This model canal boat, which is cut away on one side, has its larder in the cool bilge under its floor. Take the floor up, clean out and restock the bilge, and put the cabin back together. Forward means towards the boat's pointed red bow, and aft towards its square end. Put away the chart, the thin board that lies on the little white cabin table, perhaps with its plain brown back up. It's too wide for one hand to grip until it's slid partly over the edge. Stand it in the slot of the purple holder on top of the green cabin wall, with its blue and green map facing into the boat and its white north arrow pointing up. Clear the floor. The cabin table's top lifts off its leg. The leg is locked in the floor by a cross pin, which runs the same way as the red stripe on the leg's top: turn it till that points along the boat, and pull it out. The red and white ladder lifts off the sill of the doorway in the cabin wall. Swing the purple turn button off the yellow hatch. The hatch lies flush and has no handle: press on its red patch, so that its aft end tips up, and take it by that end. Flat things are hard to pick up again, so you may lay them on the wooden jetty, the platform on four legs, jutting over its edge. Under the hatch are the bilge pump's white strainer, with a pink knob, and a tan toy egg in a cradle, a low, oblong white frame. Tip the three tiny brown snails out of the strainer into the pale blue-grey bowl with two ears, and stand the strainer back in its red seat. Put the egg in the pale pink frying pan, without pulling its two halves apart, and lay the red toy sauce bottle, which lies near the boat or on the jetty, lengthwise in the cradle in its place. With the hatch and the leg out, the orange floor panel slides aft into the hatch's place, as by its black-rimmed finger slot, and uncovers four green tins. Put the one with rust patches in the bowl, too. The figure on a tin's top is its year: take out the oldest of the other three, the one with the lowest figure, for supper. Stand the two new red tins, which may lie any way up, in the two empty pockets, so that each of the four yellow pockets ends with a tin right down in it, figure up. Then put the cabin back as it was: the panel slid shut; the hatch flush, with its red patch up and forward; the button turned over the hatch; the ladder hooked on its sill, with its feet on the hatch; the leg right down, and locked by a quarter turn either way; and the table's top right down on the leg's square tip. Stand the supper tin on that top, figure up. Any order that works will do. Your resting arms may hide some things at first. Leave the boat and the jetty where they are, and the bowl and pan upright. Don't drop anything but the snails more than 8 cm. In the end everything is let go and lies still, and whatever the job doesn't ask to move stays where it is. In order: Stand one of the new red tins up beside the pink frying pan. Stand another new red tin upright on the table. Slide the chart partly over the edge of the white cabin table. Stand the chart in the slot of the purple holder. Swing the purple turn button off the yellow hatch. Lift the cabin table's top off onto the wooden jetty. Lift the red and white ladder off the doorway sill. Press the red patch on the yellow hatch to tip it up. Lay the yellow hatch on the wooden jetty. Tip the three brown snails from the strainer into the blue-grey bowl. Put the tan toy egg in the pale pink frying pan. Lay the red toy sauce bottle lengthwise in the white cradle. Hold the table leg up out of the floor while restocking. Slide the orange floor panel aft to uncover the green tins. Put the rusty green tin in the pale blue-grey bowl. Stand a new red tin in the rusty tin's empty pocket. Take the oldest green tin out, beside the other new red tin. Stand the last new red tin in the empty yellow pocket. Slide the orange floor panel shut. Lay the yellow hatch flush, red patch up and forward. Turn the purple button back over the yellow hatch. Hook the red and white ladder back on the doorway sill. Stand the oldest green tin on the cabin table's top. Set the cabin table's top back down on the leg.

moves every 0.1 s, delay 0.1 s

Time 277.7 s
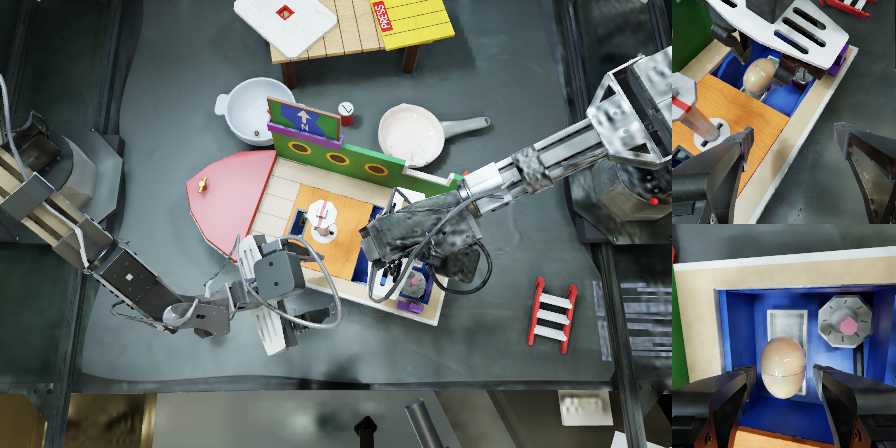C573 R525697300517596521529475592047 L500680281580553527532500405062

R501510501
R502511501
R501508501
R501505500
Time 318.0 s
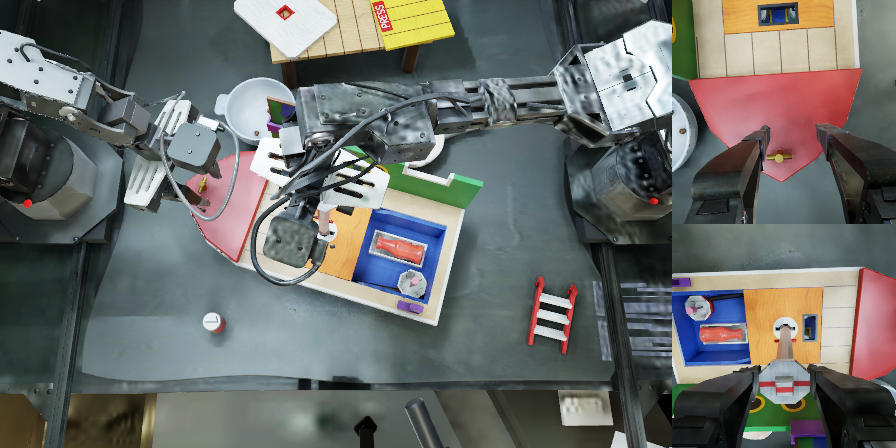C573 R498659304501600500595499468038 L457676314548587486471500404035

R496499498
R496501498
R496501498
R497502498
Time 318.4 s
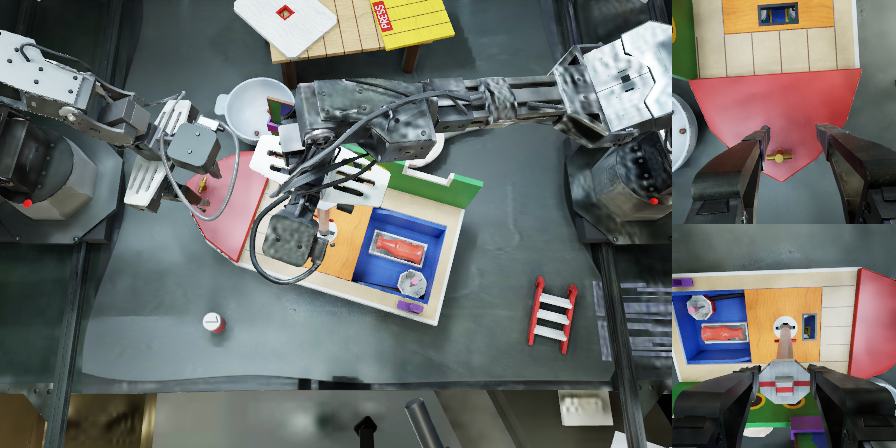C573 R498658304501600500595499468038 L457676314548587486471500404035

R497502498
R497502498
R498501499
hold
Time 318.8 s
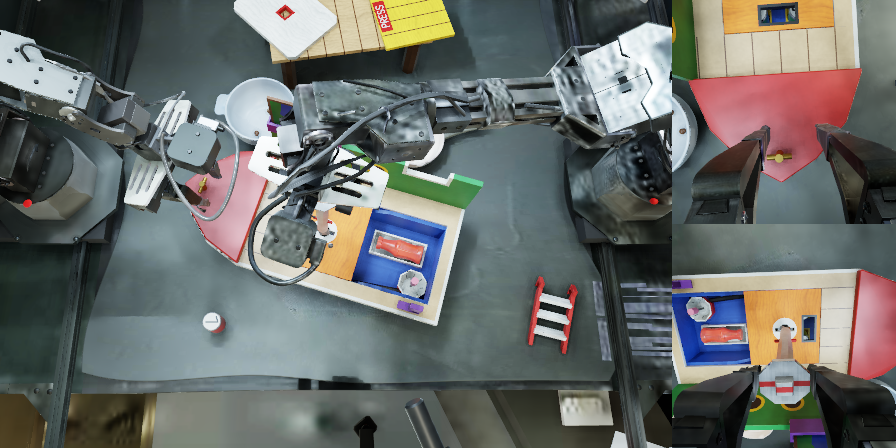C573 R497658304500600499595499468038 L457676314548587486471500404035

hold
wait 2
R513494496
R527490493
R532484492
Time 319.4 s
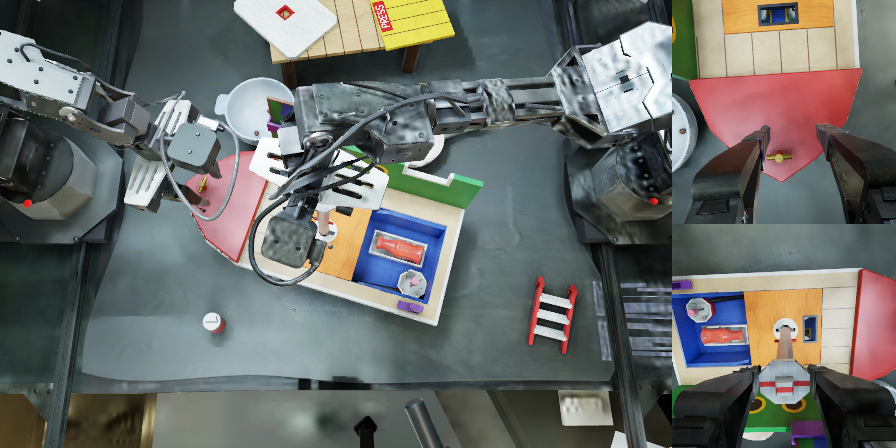C573 R499659304501600499594499467038 L457676314548587486471500404035

R538485488
R542491487
R545495486
R535497489
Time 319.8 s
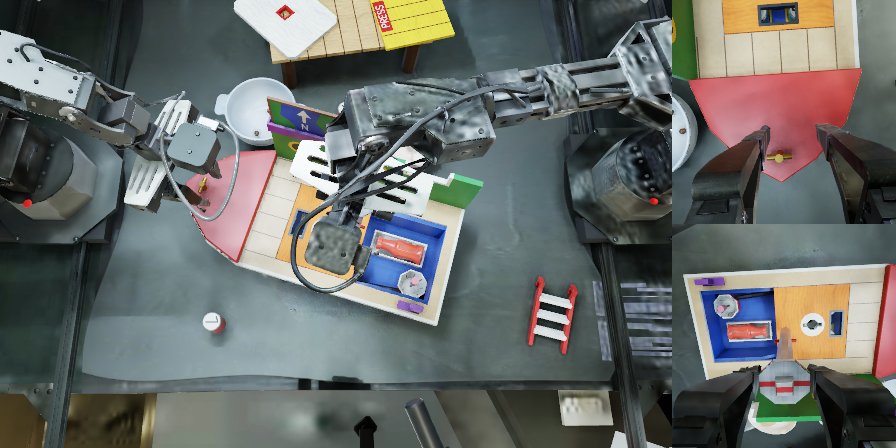C573 R511656301500600499594499467038 L457676314548587486471500404035

R534497490 L506502497500500505500
R539499490 L512503494500500509500
R544499488 L519500492500501511500
R535500489 L516497493500501508500
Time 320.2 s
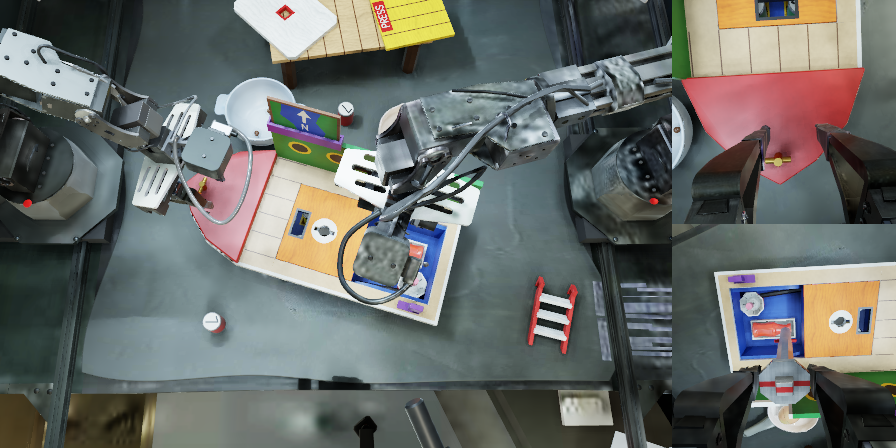C573 R522655298500600499594500467038 L459678313541590486472498404035

R535500490 L517497492500501508500
R539501491 L520498491500501509500
R544502489 L523498490500501510500
R534502490 L518497491499501507500
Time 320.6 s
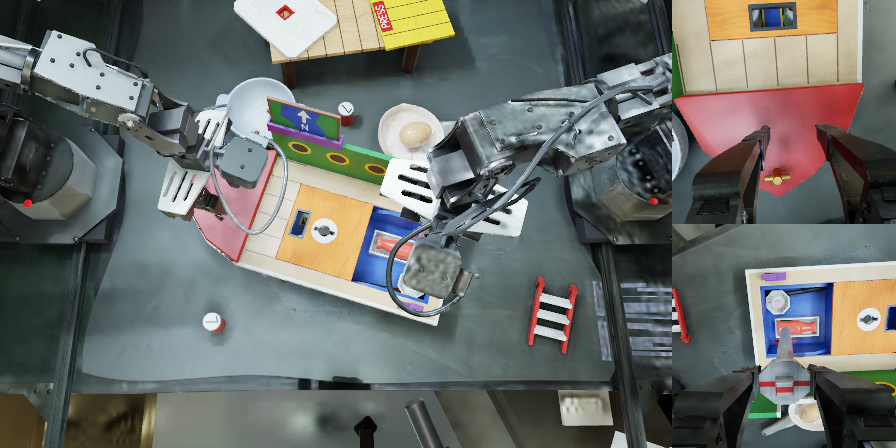C573 R534655295500600499594500467038 L464680311528595486471495404035

R534503491 L519497490499501508500
R538503492 L522497489500501509500
R544504490 L525498488500501511500
R534504492 L519497490500501508500
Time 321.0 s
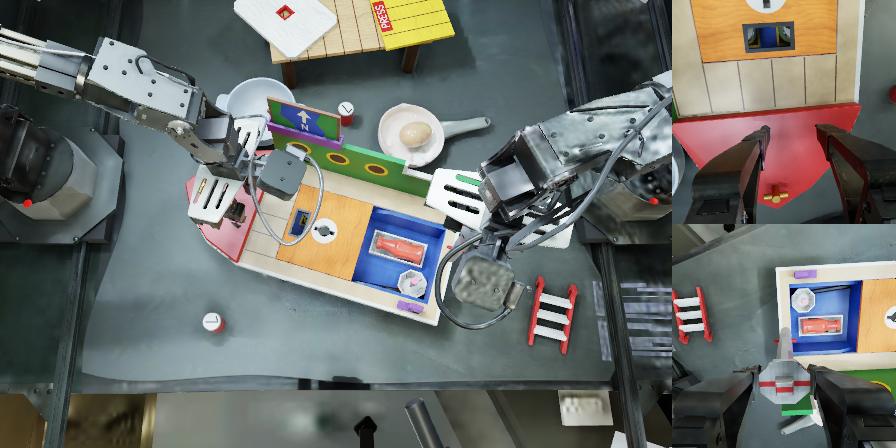C573 R546654292499600498594500466038 L470681308516598485471490405035

R534505492 L523497489500501508500
R536505493 L527497487500501509500
R538505491 L528498486500501510500
R528505493 L521496489500501506500
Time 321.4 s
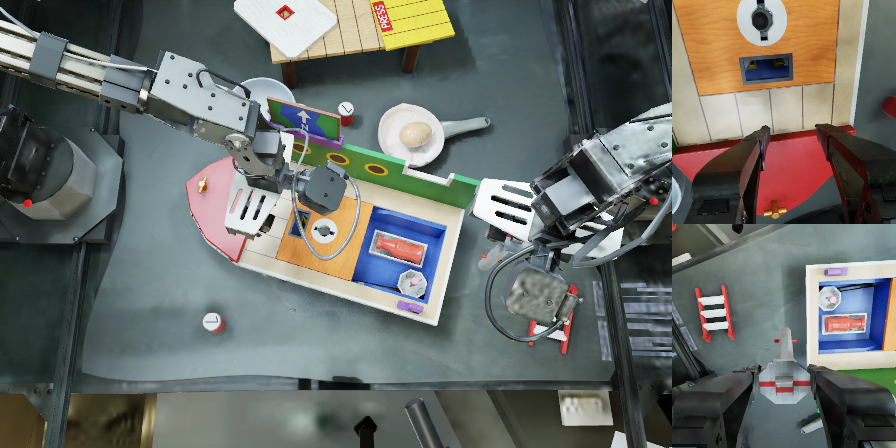C573 R558654289499600498594500466038 L478683305502599486472487405035

R516506497 L517500491500501503500
R508506500 L515503492500501502500
R504506501 L514503493
R504506501 L512501494499500500500
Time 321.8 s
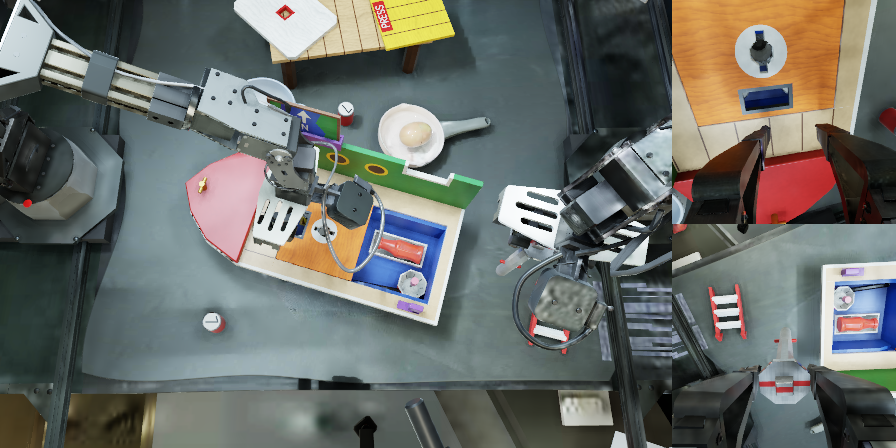C573 R562654287499600498594500467038 L483686303495599486472485405035

R503505501 L510500495
R503505501 L508499495
R503505500 L507499496
R502504500 L507498496
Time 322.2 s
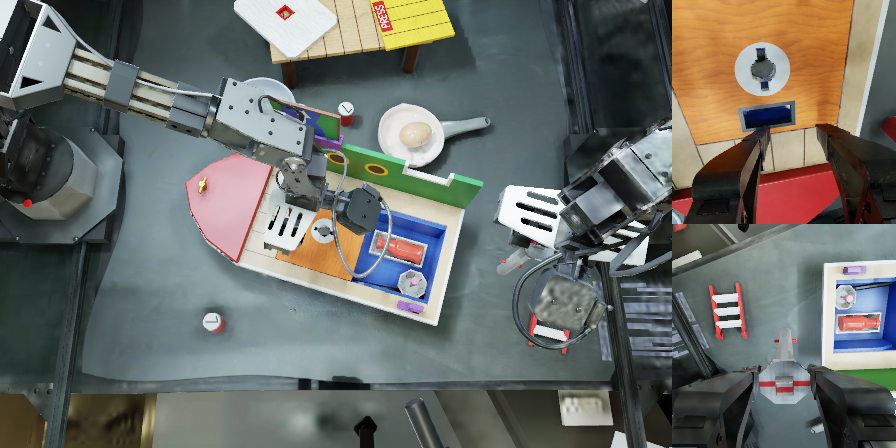C573 R563655288499600498594500467038 L485689302493599485473484405035

R501502500 L507499496
L507497496
L506494497
L504493496
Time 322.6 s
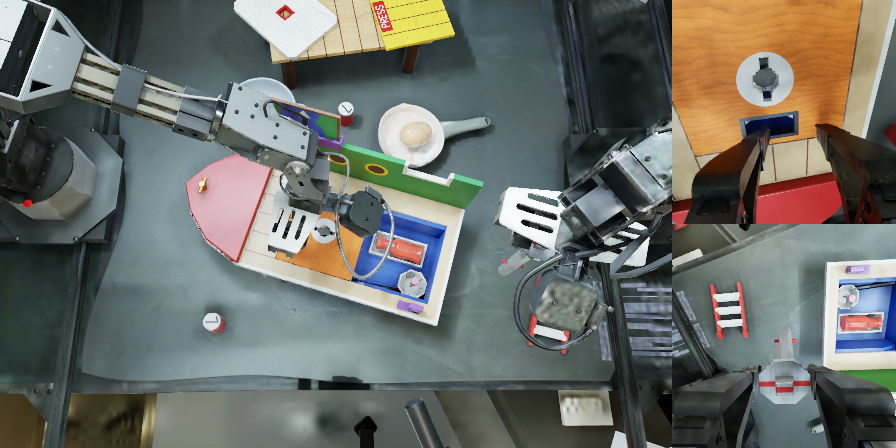C573 R563655288500600498595500468038 L486691302493599485473484405035

L504493497
L504493497
L504492497
L503493497
L502494499
L502494499
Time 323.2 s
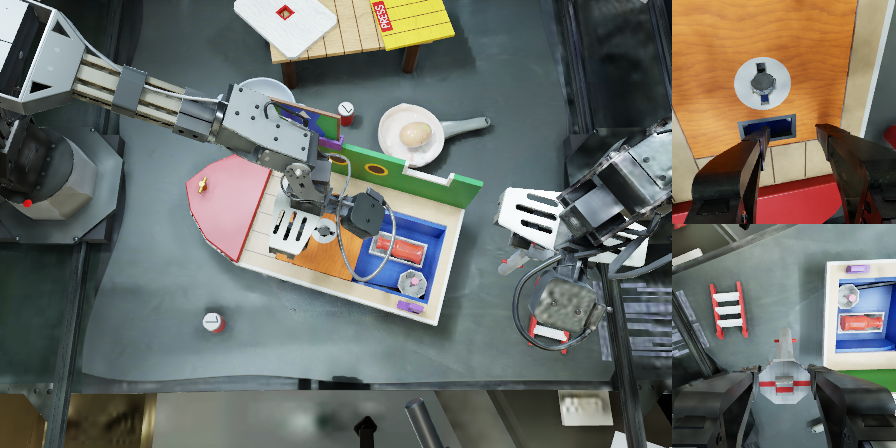C573 R563655288500600499595499468038 L486691302494599485473484405035

L501495499
L501495499
L501496500
L500498500
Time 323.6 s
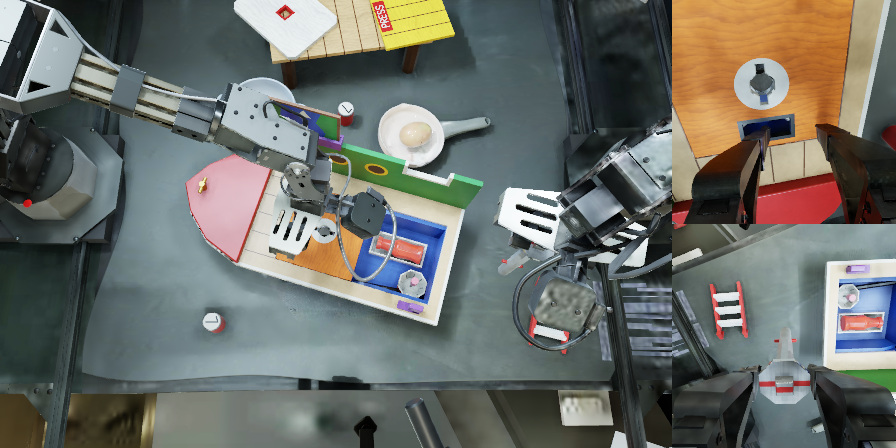C573 R563655288500600499595499468038 L487690301495599485473484405035

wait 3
L500503500
L500506500502500500500
L500509501
L499512501503501500500
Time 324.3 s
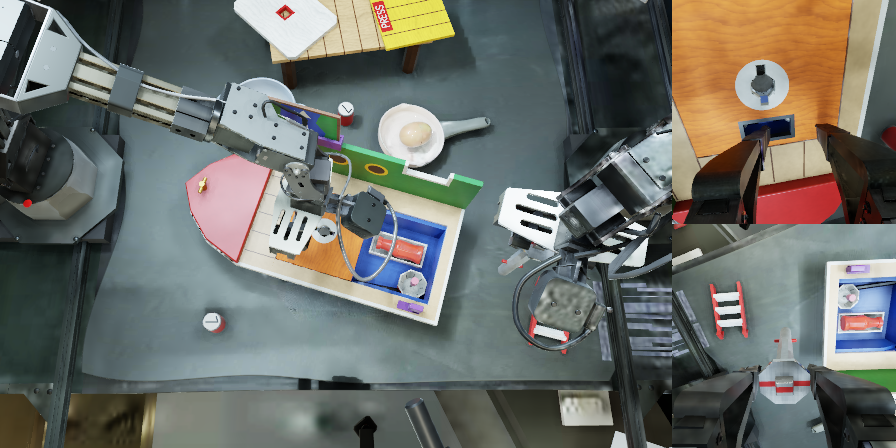C573 R563655288500600499595499468038 L487690301496599486472485405035

L498510501
L496510501
L502510500
L509510498
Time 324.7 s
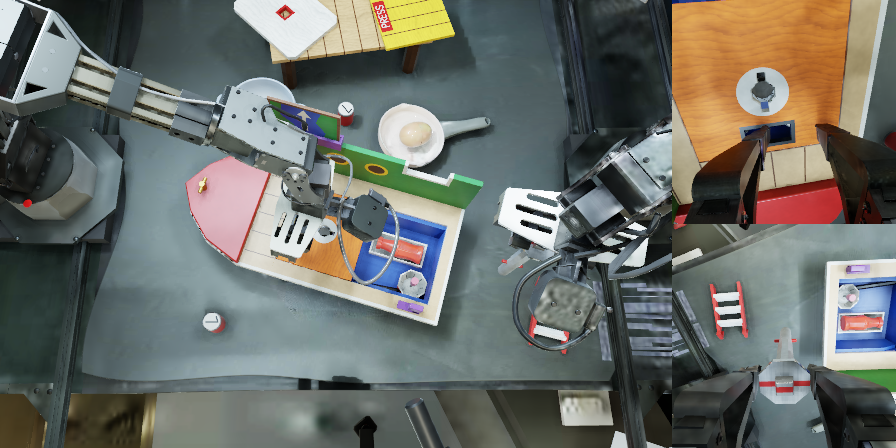C573 R563655288500600499595499468038 L488690301498599487471487405035

L519510494
L527508491
L530508491
L530509491
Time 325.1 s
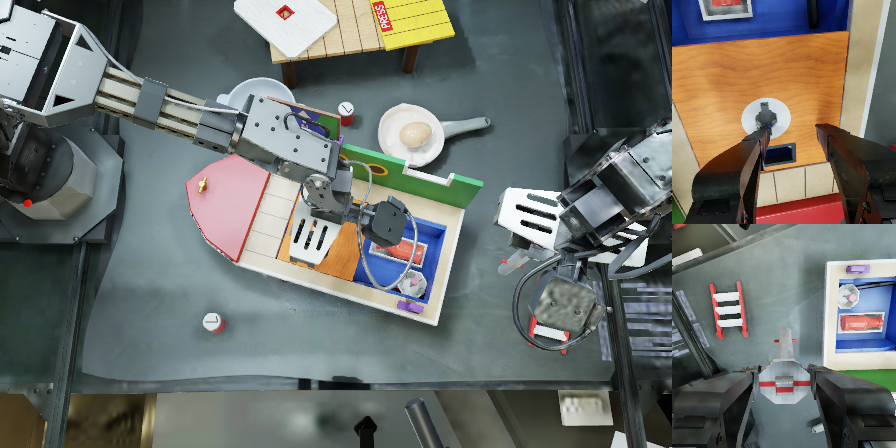C573 R563655288500600499595499468038 L496690299497599487471487405035

L530509491
L528508493
L520508495
L516509496
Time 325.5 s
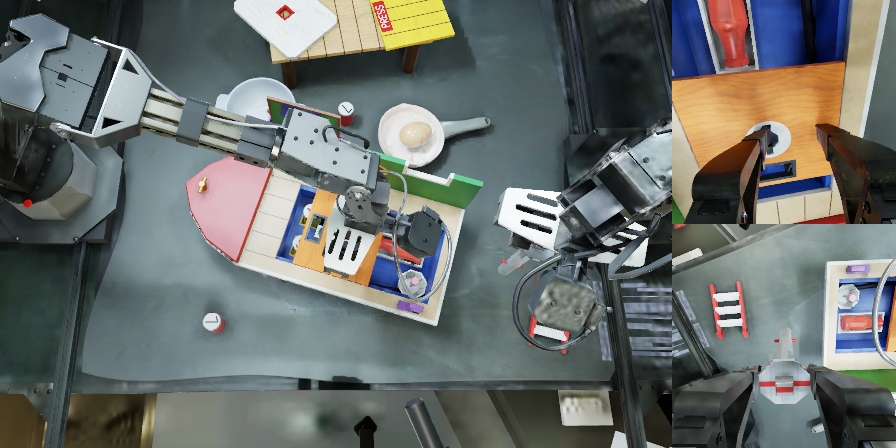C573 R563655288500600499595499468038 L506690295497599487471487405035

L515509496
L514509497
L511509498
L509508498
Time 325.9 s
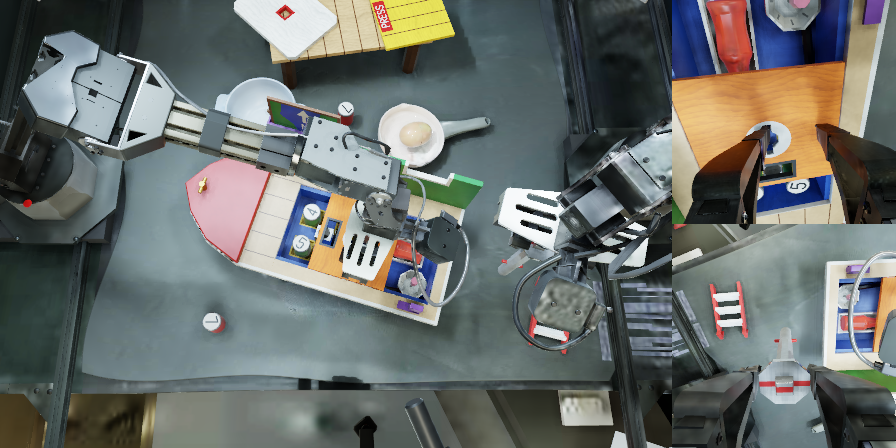C573 R563655288500600499595499468038 L511690294497599487471487405035

L507509499
L507509499
L507509499
L507508499
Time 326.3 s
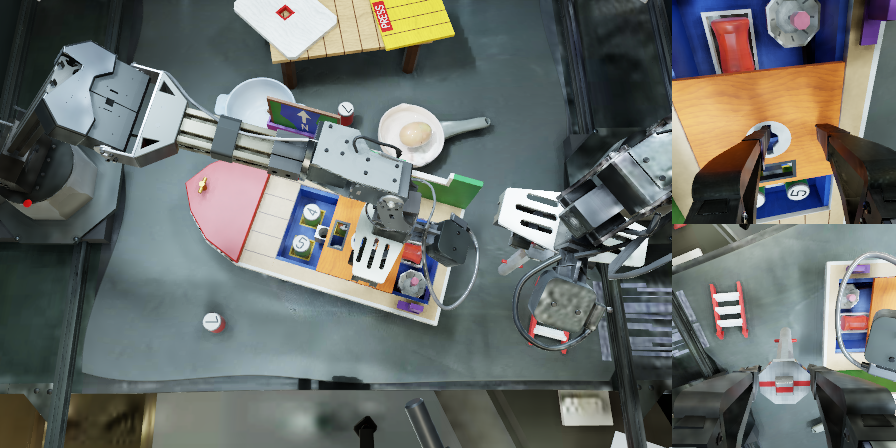C573 R563655288500600499595499468038 L514690293497599487471487405035

L504509500
L501508501
L500508501
L499509502
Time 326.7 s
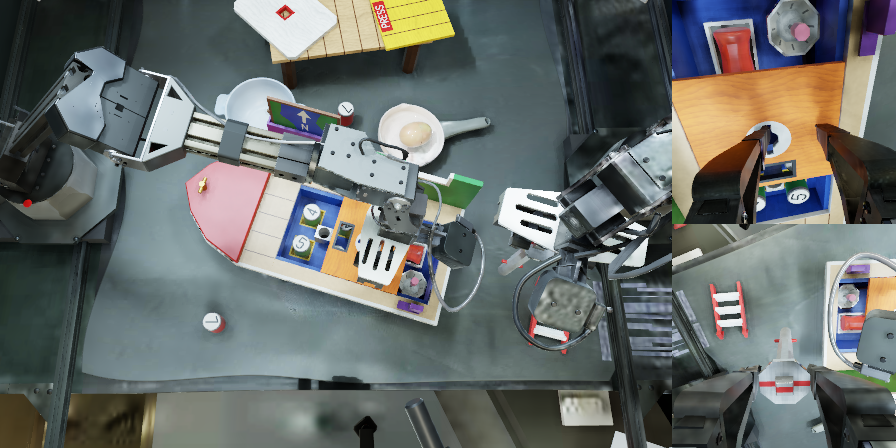C573 R563655288500600499595499468038 L516690293497599487471487405035

L499508502
L499508502
L499508501
L499508501
L499508502
L498508502
L498508502
L498508502
L495498503
L493489504
L479489508
L467489512
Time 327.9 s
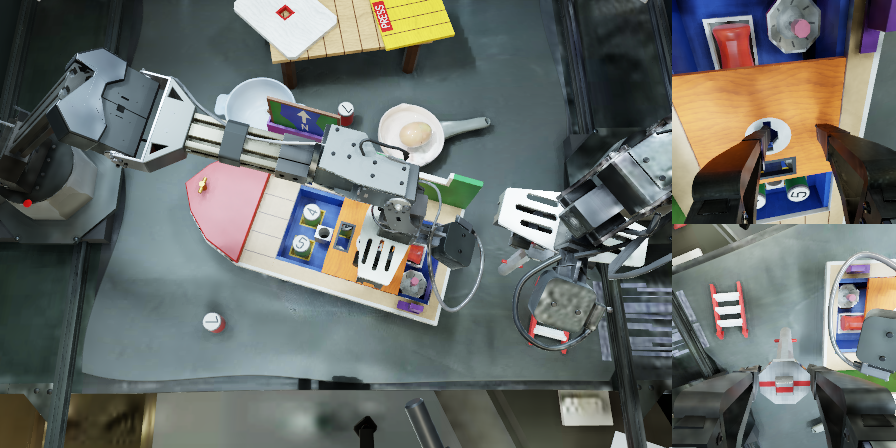C573 R563655288500600499595499468038 L514690293495599488472487405035

L469488512
L467490512
L463494514
L470495512
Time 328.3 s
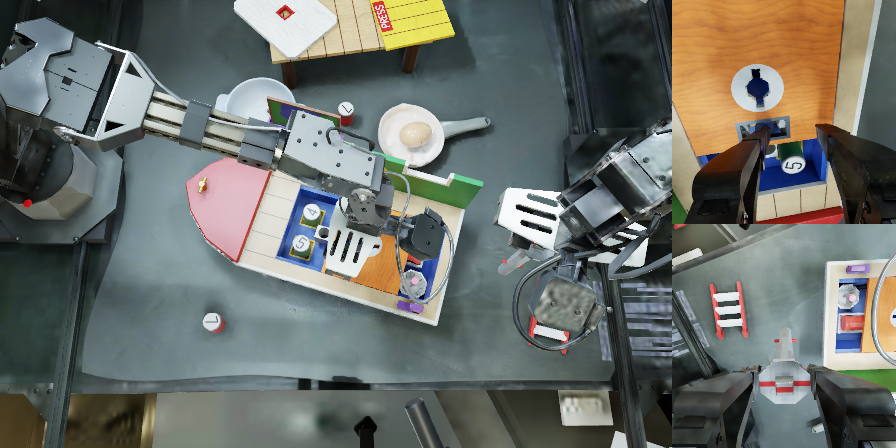C573 R563655288500600499595499468038 L503689295495599488472487405035

L476499511
L478504511
L485509509
L492511507
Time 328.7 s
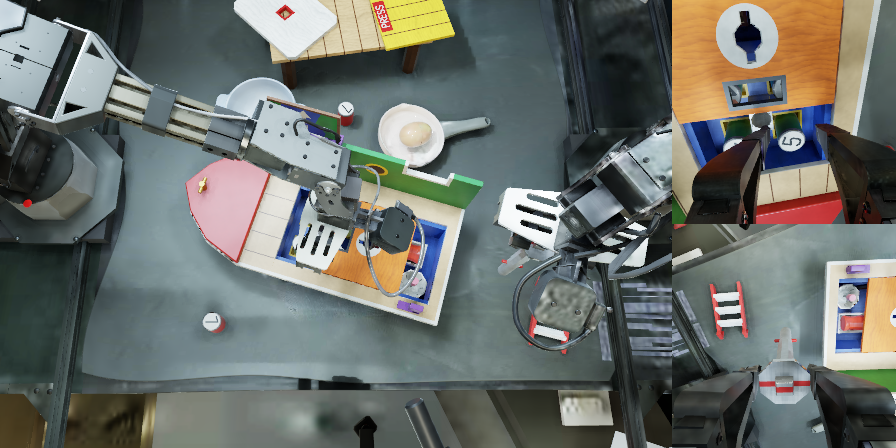C573 R563655288500600499595499468038 L495690298495599488471487405035

L496507505
L497503504
L502501502
L508501500
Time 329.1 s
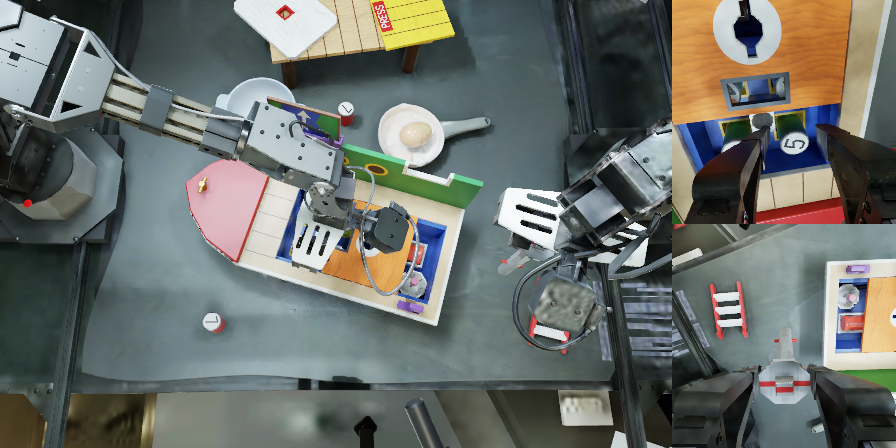C573 R563655288500600499595499468038 L495692298496599488471488405035

L514501499
L517503497
L520502497
L521502496
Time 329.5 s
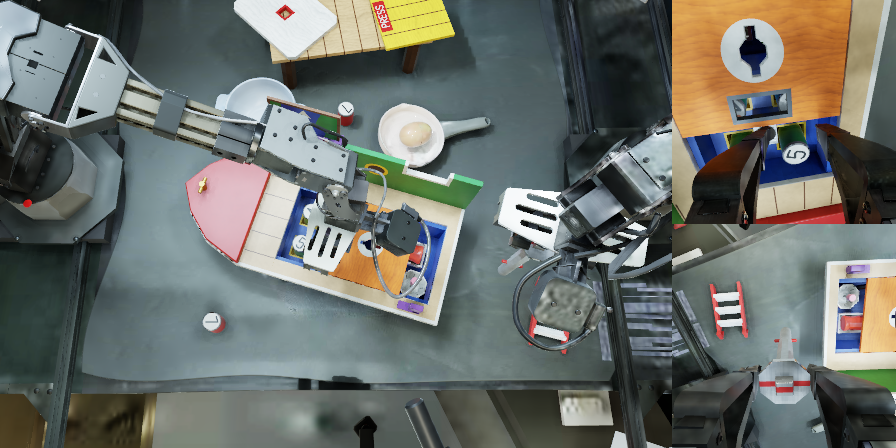C573 R563655288500600499595499468038 L499691297496599488471487405035

L522502495
L522502495
L518502496
L515501496
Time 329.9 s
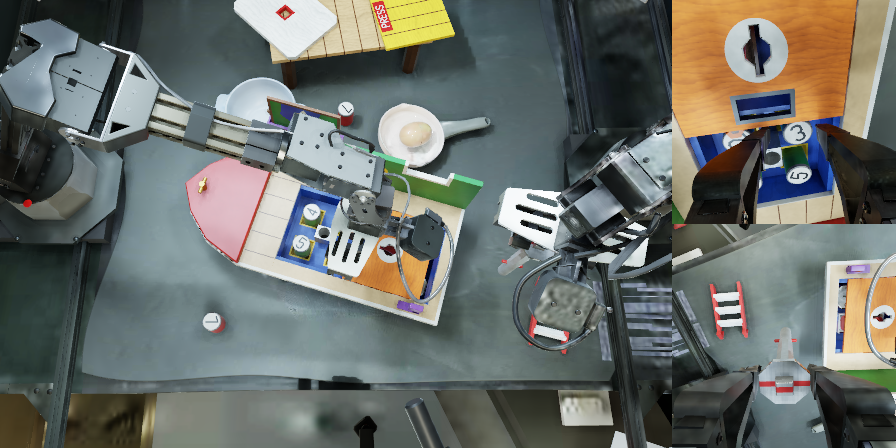C573 R563655288500600499595499468038 L507692295496599488471487405035

L508501498
L503501499
L502501500
L502501500
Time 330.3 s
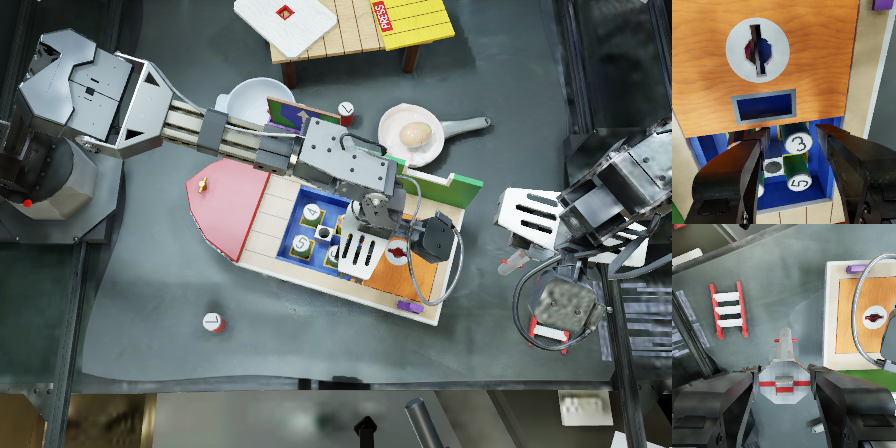C573 R563655288500600499595499468038 L509692295495599488472487405035

L498491502
L494481504
L482480510503500498500
L473480517505500497500
L470485519506499497500
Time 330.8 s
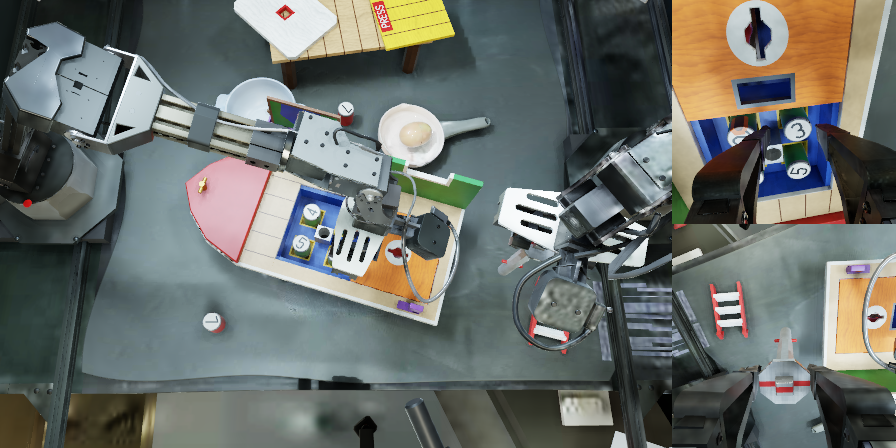C573 R563655288500600499595499468038 L506689297496599490472489405035

L476491514504499498500
L479494511503500499500
L481495510503500499500
L482494510503500499500
